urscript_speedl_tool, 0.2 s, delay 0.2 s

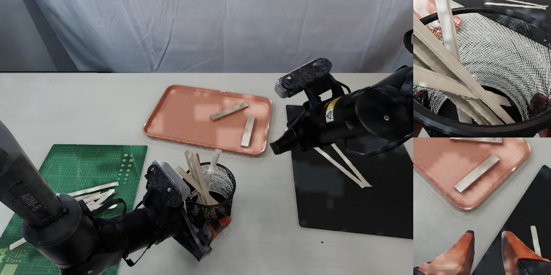R 160 353 358, -16 78 60, 88 -16 44, 20. L -5 447 268, 72 42 56, 61 0 -79, 86. Camera 483, -1 72 70, 100 1 0

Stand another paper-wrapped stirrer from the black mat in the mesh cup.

speedl(in_tool([0.015, 0.224, 0.115, 0.26, -0.96, 0.31]), a=5) # right
rq_move(199) # right
speedl(in_tool([0.000, 0.000, 0.000, 0.00, 0.00, 0.00]), a=5) # left
rq_move(54) # left
